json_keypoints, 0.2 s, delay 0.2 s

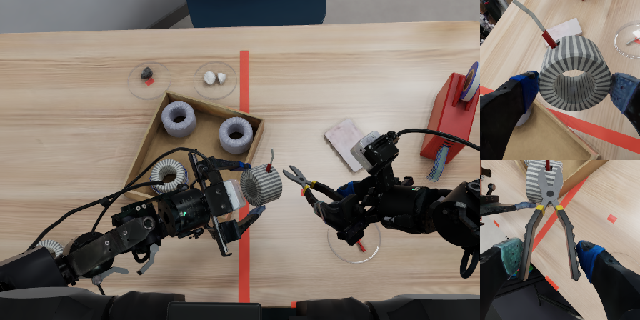R 216 -118 202, 29 67 -68, 60 -68 -42, 47. L 256 -7 145, 45 -80 -40, -89 -34 -32, 62. Camera -1 -11 865, 39 3 -92, 2 -100 -3
{"right": {"points": [181.2, -198.8, 283.9, 196.1, -95.1, 216.4, 236.5, -140.6, 188.6]}, "left": {"points": [202.4, 88.7, 193.3, 219.9, -20.8, 131.9, 292.5, 6.7, 158.2]}}

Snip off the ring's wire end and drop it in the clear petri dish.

{"right": {"points": [191.3, -192.7, 285.1, 206.3, -89.5, 217.9, 244.8, -131.9, 191.1]}, "left": {"points": [204.1, 87.1, 194.1, 228.7, -20.0, 135.7, 287.3, 2.1, 157.4]}}
